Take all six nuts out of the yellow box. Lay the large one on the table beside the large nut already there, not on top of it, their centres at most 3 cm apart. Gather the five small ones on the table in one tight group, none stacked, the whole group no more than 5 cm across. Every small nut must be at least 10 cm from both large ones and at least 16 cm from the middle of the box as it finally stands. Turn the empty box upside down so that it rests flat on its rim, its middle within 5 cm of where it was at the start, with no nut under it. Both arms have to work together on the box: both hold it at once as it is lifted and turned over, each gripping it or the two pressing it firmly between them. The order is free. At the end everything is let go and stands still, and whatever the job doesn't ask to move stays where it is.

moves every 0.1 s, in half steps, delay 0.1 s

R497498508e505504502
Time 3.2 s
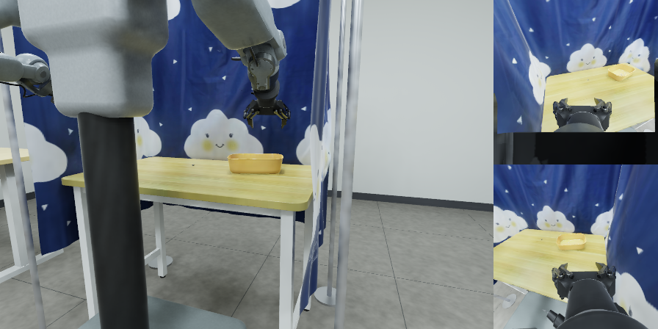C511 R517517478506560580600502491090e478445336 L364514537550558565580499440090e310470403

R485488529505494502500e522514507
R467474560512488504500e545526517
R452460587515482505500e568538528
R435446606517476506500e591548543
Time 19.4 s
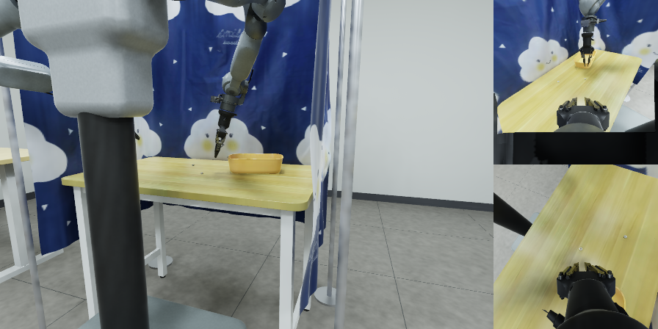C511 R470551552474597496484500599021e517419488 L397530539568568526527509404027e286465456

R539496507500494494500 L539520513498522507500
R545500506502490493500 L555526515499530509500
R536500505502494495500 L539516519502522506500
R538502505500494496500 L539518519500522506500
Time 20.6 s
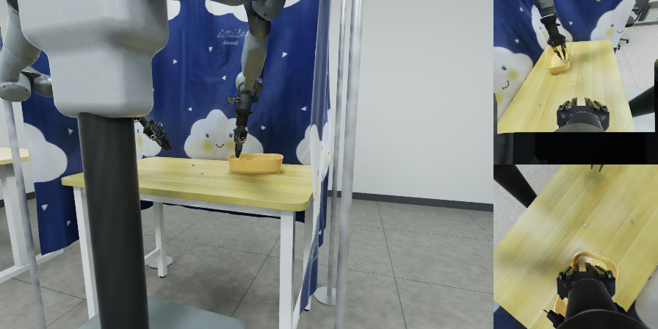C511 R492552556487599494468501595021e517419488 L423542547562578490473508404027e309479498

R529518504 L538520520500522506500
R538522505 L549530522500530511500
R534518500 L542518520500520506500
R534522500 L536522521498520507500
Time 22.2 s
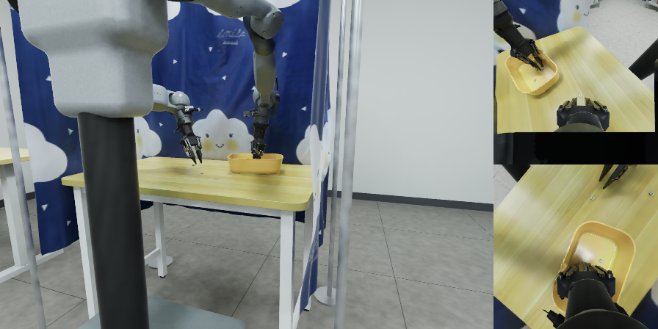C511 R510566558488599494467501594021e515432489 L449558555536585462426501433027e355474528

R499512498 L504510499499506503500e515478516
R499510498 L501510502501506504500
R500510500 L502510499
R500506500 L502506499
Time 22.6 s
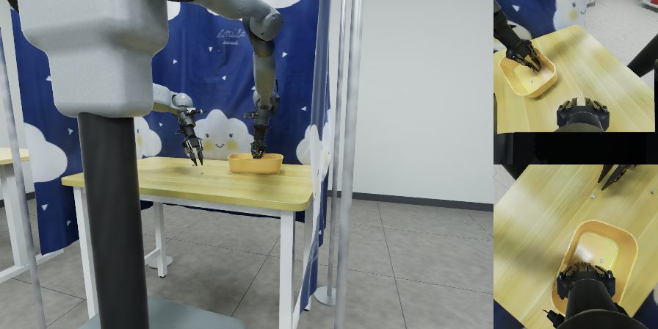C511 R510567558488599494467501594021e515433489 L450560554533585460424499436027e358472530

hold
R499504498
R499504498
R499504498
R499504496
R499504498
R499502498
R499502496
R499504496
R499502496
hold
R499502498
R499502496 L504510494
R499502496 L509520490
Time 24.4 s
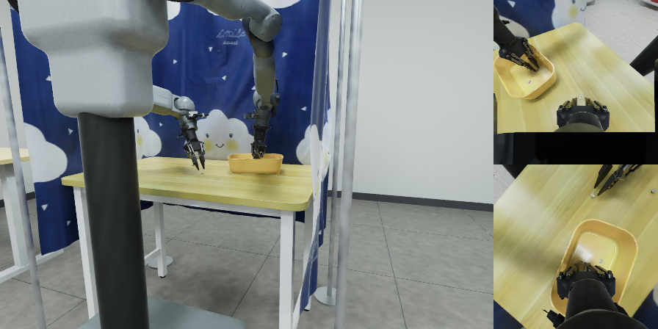C511 R510568558488599494466501594021e515434489 L452565552533586460423499436027e361473529

R499502496 L499512496
R499502496 L502510495
R499502496 L503510492
R499502496 L503510492
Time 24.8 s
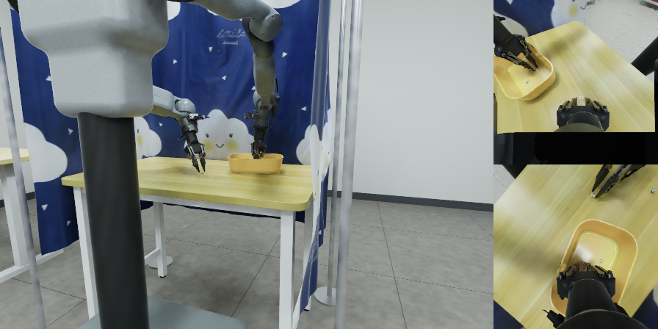C511 R510568558488599494466501594021e515434489 L453567552533586460423499436027e362472530

R499502496 L500508496
R499502496 L499504496
R499502498 L497502497e498494505
R499502496 L499502496e498494505
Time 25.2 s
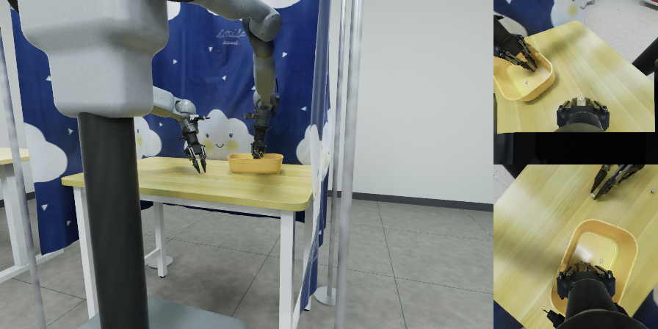C511 R510568558488599494466501594021e515434489 L454568551533586460423499436027e362472530

R499502496
R499502496
R499502496
R499502496
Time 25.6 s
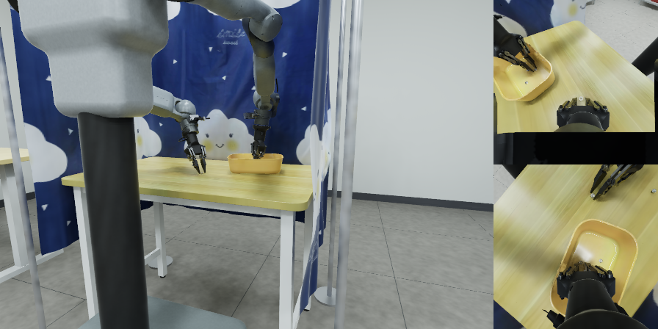C511 R510568558488599494466501594021e515434489 L453568551532586460423499436027e362472530

R499502496
R499502498
R499502496
R499502496
R499502496
R499502496499500498479 L501500502500500500473
R499502496499500498479 L501500502500500500473
R500502496500498500488 L501500502500500500484
R501500497500500500492 L500500500500502500488
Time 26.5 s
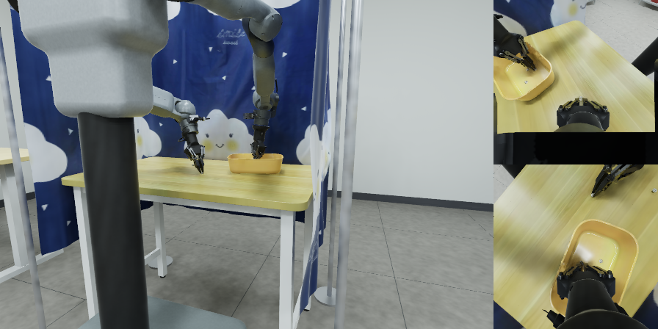C511 R510568558488599495466501594009e515434489 L453568551532586460423499436012e362472530

R501500497500500500492 L500500500500502500488
R501500497500500500492 L500500500500500500488
R501476497 L497482508
R501450497 L491464516
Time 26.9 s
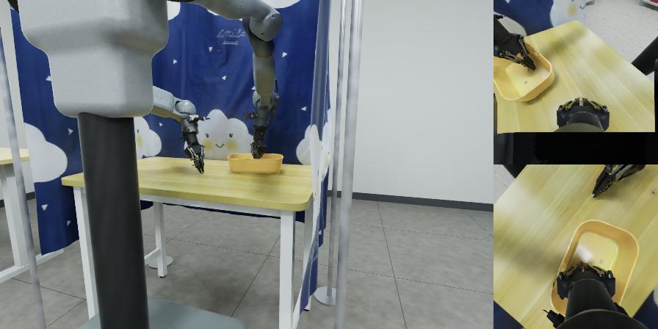C511 R510568557488599494466502594009e515432489 L453567551532586460423499436012e362471530

R493428498501502497492 L486460535504494499490
R485422495503506497492 L482466548503488497490
R482438492 L483476539501488497490
R476450481504504499492 L482482543506482498490
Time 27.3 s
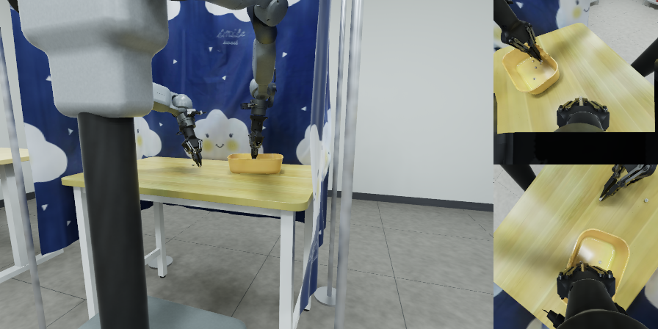C511 R507555555490599494468502595009e519421486 L449560558535586463427500431012e356468532

R463456469502506495492 L480484548507476495490e456486504
R460464473 L479486540505480496490e462486502
R455476472504504499492 L475492542506480498490
R452486465503508497492 L481492546505476496490
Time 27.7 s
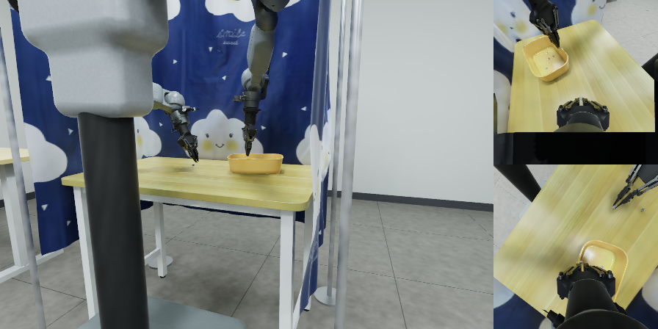C511 R501550549492600495471502596009e522413483 L446558567542586472438505422012e350466532

R454490462e498468494 L480496542503478497490
R453498466501502497492e494474500 L480498542505478496490
R454506464502506495493 L479500546505474496490
R449506466501504497493 L477500541503478497490
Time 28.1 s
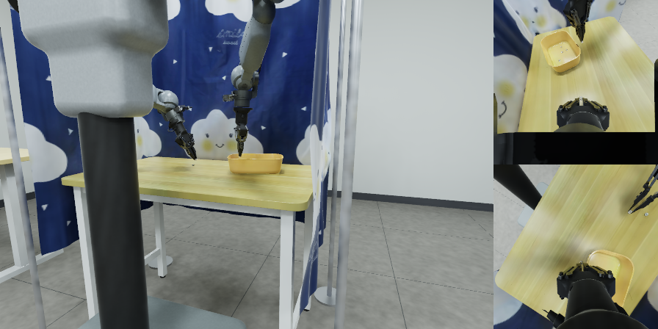C511 R492550540495600496476503597008e522408481 L442557577548586483453509412012e344466531

R451512467503502497493 L479504540505480496490
R447516469505504496493 L477506547507476495490
R451516467 L478506538503478497490
R452522469500502500493 L478508538503478497490
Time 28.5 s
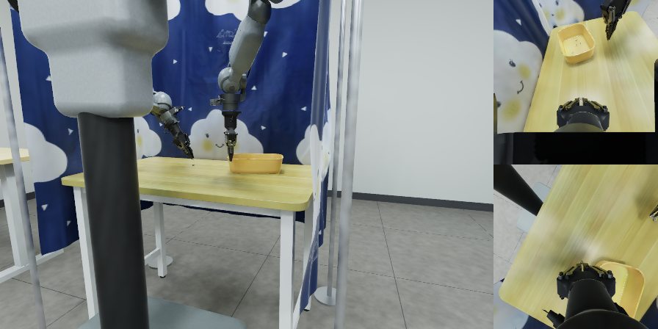C511 R484553533498600497480502598008e521409482 L437558586552585495468513406012e340467529

R453528471501506497493 L479512546505476496490
R462520478 L480512531504484499490
R466520483e481506518 L483514523502490499490
R472524489504502499493e479506519 L487514526502492499490e508514493
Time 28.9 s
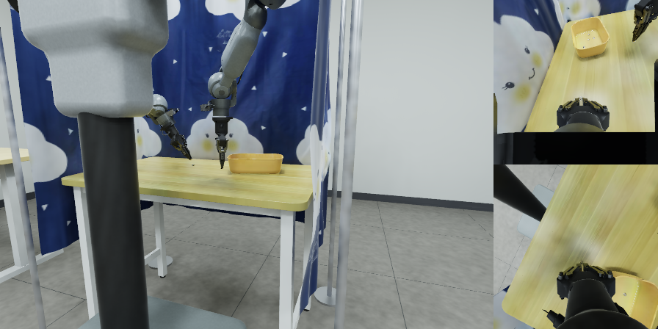C511 R476558527499600497483502598008e520412485 L433560594554584504481517403012e338469527

R477522485 L487516522
R482520487 L493516515
R485518495 L492516514
R488516496 L492514514
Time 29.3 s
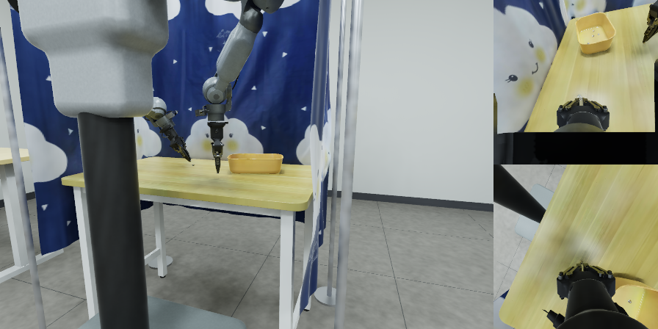C511 R473563524500600498483502599008e517414487 L431563597554584506484517403012e340471527

R489512498 L493510511
R493510503e485498512 L496508506
R493508505e485496512 L497510503
R498508507 L499510503
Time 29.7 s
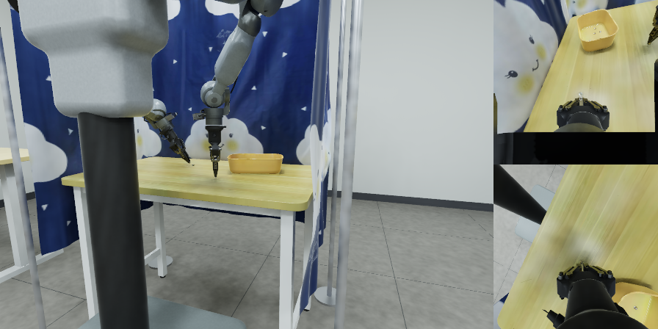C511 R471566522499600498484502599008e516416489 L430565599554584506484517403012e341471527

R497508510 L499510503
R497510508 L497512503
R498506507 L496510501
R499500509 L497506499
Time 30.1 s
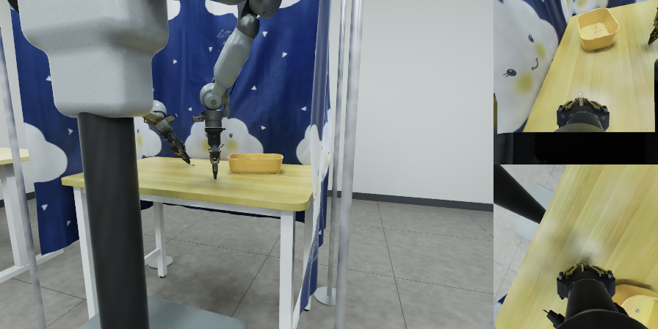C511 R470568521500600498483502599008e514417490 L430566600554584506484517403012e342471527

R499498509 L499504498
R499498509
R499498509
R499498509
R498498507
R500498506
